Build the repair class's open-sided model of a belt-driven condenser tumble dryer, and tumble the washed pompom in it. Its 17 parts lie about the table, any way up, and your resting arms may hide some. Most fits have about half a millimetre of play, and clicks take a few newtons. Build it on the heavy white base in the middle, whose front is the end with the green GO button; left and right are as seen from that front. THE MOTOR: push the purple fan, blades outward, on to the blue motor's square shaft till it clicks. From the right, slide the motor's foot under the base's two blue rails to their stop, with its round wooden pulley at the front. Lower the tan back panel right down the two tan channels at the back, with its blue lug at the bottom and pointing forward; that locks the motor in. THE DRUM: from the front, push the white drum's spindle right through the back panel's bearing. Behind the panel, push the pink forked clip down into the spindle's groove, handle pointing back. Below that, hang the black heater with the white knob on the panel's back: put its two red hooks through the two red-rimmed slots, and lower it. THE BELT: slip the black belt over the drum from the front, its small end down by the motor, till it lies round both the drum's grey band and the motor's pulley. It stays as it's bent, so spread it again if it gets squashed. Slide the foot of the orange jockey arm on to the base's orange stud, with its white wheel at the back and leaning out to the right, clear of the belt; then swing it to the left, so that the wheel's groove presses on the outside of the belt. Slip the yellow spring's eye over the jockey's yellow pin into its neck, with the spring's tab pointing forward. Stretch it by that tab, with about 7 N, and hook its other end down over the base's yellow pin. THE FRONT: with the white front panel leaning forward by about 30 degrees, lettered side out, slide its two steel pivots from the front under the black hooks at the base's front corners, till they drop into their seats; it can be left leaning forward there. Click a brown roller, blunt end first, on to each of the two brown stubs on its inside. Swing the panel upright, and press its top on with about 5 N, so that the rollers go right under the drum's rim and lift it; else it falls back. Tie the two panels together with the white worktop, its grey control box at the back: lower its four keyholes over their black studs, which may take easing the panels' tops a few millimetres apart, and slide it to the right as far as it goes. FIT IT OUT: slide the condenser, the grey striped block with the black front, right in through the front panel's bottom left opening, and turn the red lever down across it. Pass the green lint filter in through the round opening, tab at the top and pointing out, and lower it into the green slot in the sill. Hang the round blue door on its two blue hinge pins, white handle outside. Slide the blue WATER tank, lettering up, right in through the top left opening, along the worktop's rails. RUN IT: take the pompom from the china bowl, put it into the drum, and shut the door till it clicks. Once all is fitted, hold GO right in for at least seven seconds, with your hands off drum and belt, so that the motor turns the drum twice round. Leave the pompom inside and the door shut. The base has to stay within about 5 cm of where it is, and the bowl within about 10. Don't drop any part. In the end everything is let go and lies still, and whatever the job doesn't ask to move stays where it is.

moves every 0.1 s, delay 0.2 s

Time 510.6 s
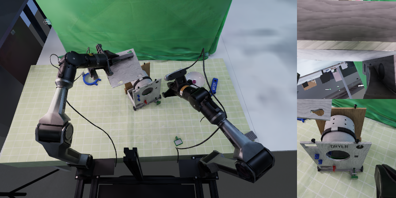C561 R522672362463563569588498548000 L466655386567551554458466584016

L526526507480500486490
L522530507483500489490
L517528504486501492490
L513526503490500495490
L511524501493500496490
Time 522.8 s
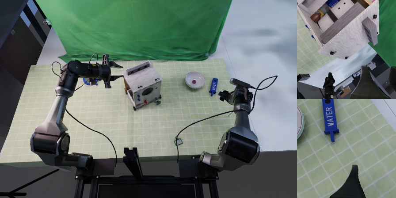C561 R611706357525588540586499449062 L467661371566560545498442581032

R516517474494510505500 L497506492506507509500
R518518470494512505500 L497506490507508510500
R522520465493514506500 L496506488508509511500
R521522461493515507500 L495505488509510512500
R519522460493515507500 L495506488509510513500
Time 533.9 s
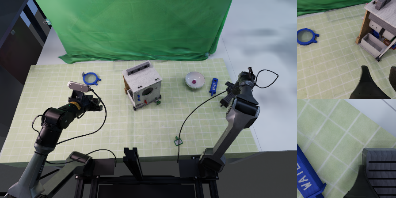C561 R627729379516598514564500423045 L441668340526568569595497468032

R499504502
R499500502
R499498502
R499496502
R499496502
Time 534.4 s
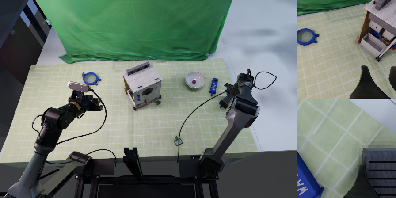C561 R627732378516598513564500423045 L441668340526568569595497468032

R499496502
R499496502
R500496501
R500497501
R500497501
R500497501
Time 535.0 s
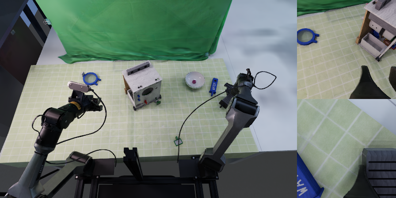C561 R627731379517598513564499423045 L441668340526568569595497468032

R500497501
R501498500
R500498500
R500498500
hold
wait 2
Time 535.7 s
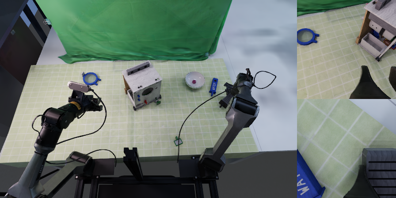C561 R626731379517598514564499423045 L441668340526568569595497468032

hold
R501503500
R502505500500501501490
R503507500
R502510499
R502512499
R502511498
R502510498
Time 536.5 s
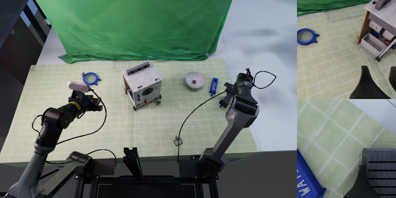C561 R627731379518597515564500423045 L441668340526568569595497468032

R501508498
R502508498
R502508498
R502507498
R501505498
R500503499
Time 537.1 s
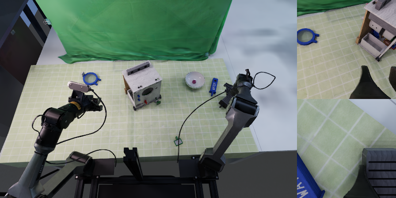C561 R627733379517597514564500423045 L441668340526568569595497468032

hold
hold
R500500500500501500514
R500500500500501500512
R500500500500500500507
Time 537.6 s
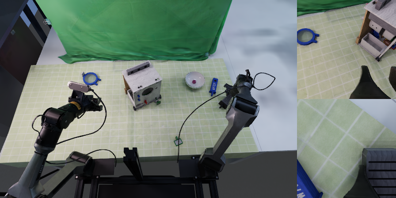C561 R627734379517598514564500423048 L441668340526568569595497468032

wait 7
R499497500
R498493499
R497486498
R495478497
R494471496
R494468497
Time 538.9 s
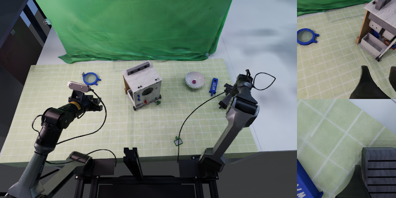C561 R627732378517598513563500422055 L441668340526568569595497468032

R486465503503497501500
R479463508506494503500
R469470517509491504500
R462478524512488504500
R465485523511489504500
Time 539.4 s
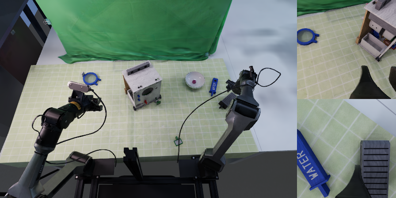C561 R623720379514597519565505424055 L441668340526568569595497468032

R464490524513489504495
R462492524514489504495
R467492521513490503500
R465490522515491502493
R462489523516491502493
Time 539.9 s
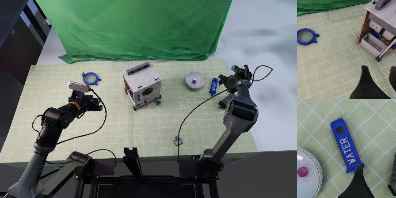C561 R609717389505593536574521436052 L441668340526568569595497468032

R466490520515492502500
R465489520517493501494
R462488520519493501494
R471489515516495500500
R471488512517498498493
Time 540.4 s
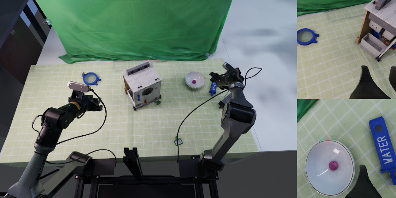C561 R596715396498583555578536449040 L441668340526568569595497468032

R470487510519501497494
R475492501518505495491
R482497493515509493494
R496502482512513489500
R506504475511515486500
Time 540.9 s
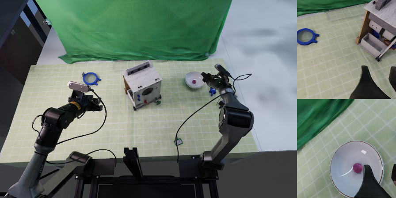C561 R585713398502569573578544455029 L441668340526568569595497468032

R514506470507515484500
R517508467504515485500
R516508470501512487500
R516509468498511488500
R516509466497510487500
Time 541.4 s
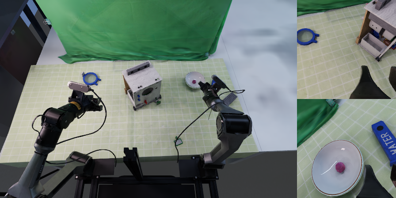C561 R590718386531560574575533442029 L441668340526568569595497468032

R514508468496509488500
R514508466495509488500
R514508466495508488500
R514507467495508489500
R510504477496505492500
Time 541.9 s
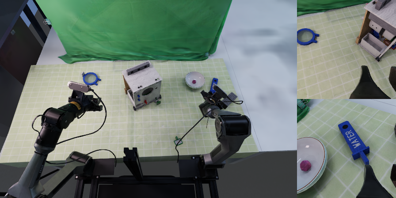C561 R597723372550558564569517430029 L441668340526568569595497468032

R507504482497503493500
R505506484497502494500
R504507485497502494500
R503508487497502495500
R503508489497502496500
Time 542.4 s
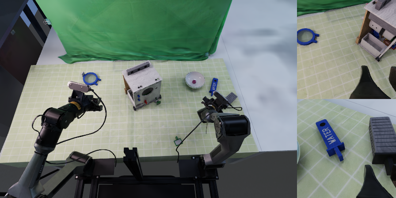C561 R601725364560555558566507425029 L441668340526568569595497468032

R502508489497501497500
R502508490498501497500
R502508490498501497500
R502507491498501497500
R500505494498500498500
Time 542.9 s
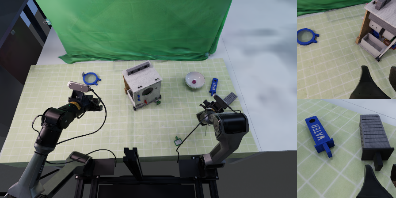C561 R602727360564554554564502423029 L441668340526568569595497468032

R499504497
R498503498
R498503498
R498502498
R499502499
R499502499
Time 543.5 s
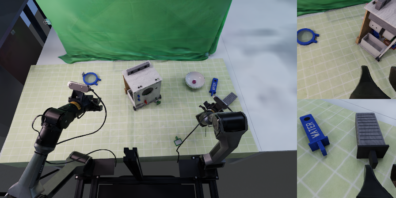C561 R603728359565554554563501422029 L441668340526568569595497468032

hold
hold
hold
hold
R505504505
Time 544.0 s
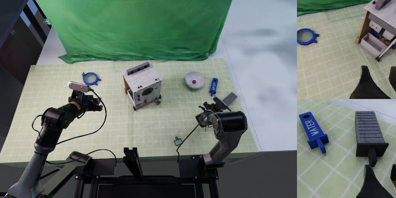C561 R603728358565554553564500423029 L441668340526568569595497468032

R510508509501500499500
R508507509
R510504511
R510503512
R511503512
R509502510
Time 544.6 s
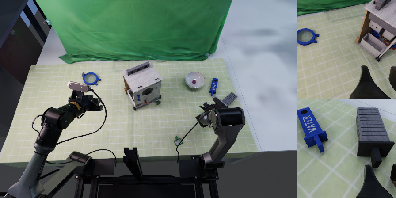C561 R605732360565554554565498424029 L441668340526568569595497468032

R508501509
R508500509
R508500509
R508500509
R507500508
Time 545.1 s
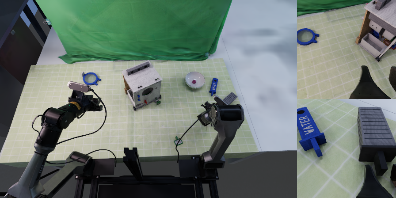C561 R607734363565554554565499424029 L441668340526568569595497468032

R506499506
R504498505
R503497504
R503496504
R503496504
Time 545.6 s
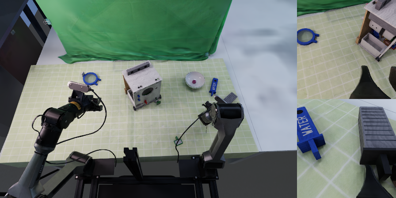C561 R608735364565554554565499424029 L441668340526568569595497468032

R503496504
R503497503
R502498502
R501499501
hold
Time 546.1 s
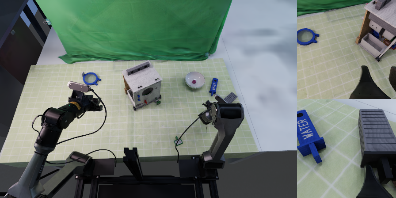C561 R609735364565553554564500423029 L441668340526568569595497468032

hold
hold
R500500500500500500471
R500500500500500500471
R500500500500500500486
R500500500500499500494
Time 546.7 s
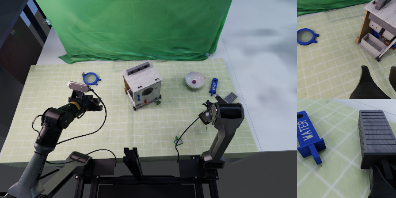C561 R609735365565553554564500423008 L441668340526568569595497468032

R500500500500499500494
R500500500500500500494
hold
hold
hold
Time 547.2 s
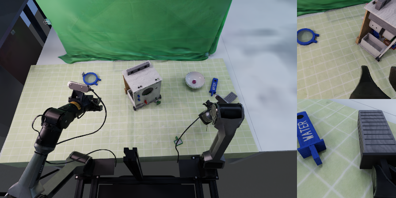C561 R609735365565553554564500423008 L441668340526568569595497468032

hold
R499497500
R499494500
R499485500
R498476501
R490471499501499502494
R482469496502498505494
R470476492503497508494
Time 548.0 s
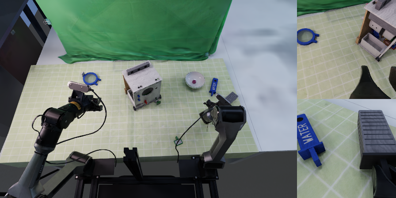C561 R609730364565554553563500422008 L441668340526568569595497468032

R461485488503496510494
R457492484503495511494
R471496487501496508494
R471497488501495507494
R466497488501493507494
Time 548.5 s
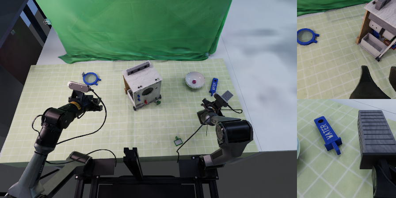C561 R595723360555559558566512426008 L441668340526568569595497468032

R458497487502491509494
R469498490501493507494
R469498490501492506494
R464497489501489505494
R458496488502487505494
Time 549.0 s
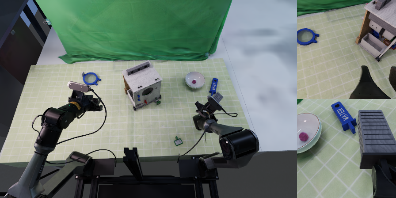C561 R583722356545563564570520431008 L441668340526568569595497468032

R470496491501490504494
R471494491501490503494
R467492490502487502494
R461492488502484502494
R460491487503483501494
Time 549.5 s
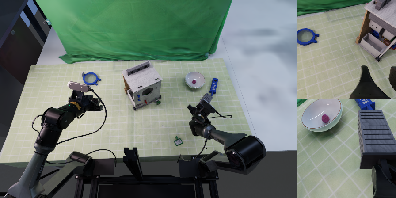C561 R568720352529564571578526444008 L441668340526568569595497468032

R460490487503483500494
R466490488503484500494
R466490487503484499494
R464489485504482499494
R469490486504484499494
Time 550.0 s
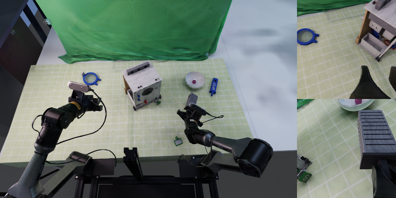C561 R551717347510562578589530465008 L441668340526568569595497468032

R469490485504484499494
R467489484505482498494
R472490486504485498494
R471489484505484498494
R468488482506482497494
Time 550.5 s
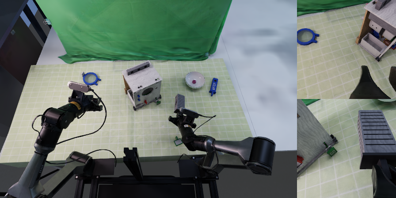C561 R537713341491558581594531488008 L441668340526568569595497468032

R473489485506485498494
R471489484507483497494
R467488482508481497494
R472489485507485498494
R470493485508484496494
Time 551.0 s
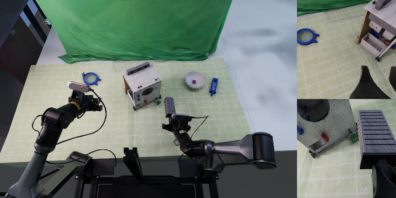C561 R525711334475554581595528511008 L441668340526568569595497468032

R465497484510482494494
R471497487509486496494
R470506490508487494494
R468514493509487492494
R472513495508488493494
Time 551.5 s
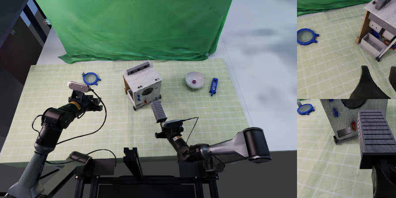C561 R514711328462549579593519533008 L441668340526568569595497468032

R475519500506490493494
R480524505504492493494
R482527508503494493494
R487518506502496496494
R489513508501497498494
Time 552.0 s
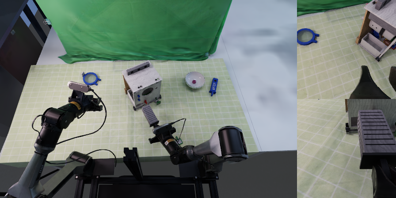C561 R506722328459549577589503546008 L441668340526568569595497468032

R490510510500498499494
R491510512
R492508509500499499494
R492506507
R492503507
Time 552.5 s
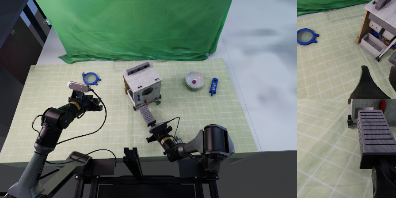C561 R504728332459551576588500547008 L441668340526568569595497468032

R493503507
R493502508
R493503507
R493502507
R494501505
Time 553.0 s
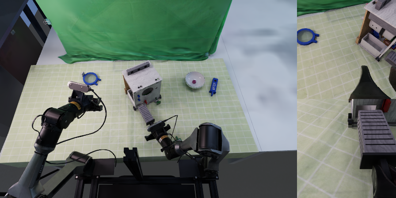C561 R502730335460551576588499547008 L441668340526568569595497468032

R496499503
R497498501
R497498501
R497499501
R497498501
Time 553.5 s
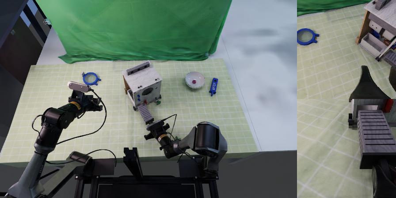C561 R501730336460551576588499548008 L441668340526568569595497468032

R497499500
R498499500
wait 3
R498500503
R497500505500500501494
R496500507
R497500507
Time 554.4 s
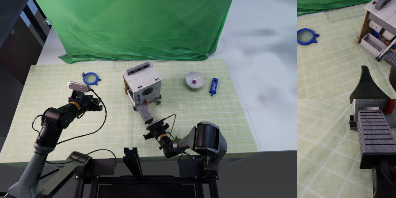C561 R500730336459551576588500548008 L441668340526568569595497468032

R497500507
R497500507
R497500507
R496500507
R497500505
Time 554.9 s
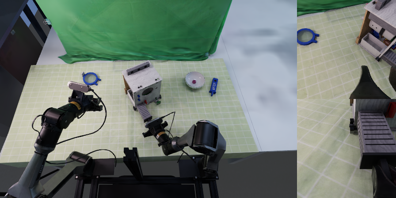C561 R499730339459551576588501548008 L441668340526568569595497468032

R499500502
hold
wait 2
R497499505
R495500509
R494499512
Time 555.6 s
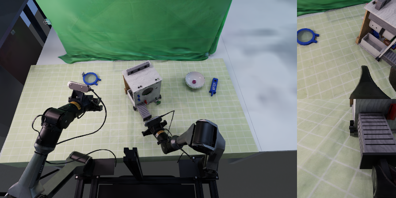C561 R498730341459551576588501547008 L441668340526568569595497468032

R494499511
R495500509
R495500508
R496500508
R496500508
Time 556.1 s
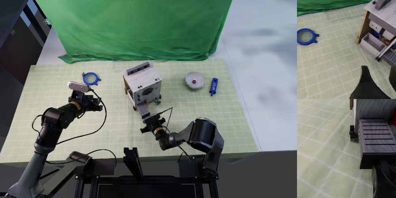C561 R496730345459551576588502547008 L441668340526568569595497468032

R496500506
R498500504
hold
hold
hold
